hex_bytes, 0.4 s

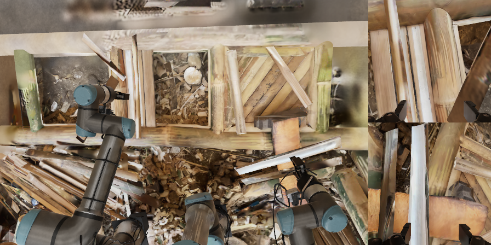R 269 1151 -287, -18 94 31, -29 -35 89, 72. L -504 1235 -3, 0 100 0, -99 0 14, 83. Camera 1446, -15 98 -10, 99 15 0

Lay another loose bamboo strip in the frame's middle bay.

8008008008008008002D2BCBB44795804817AE50A1
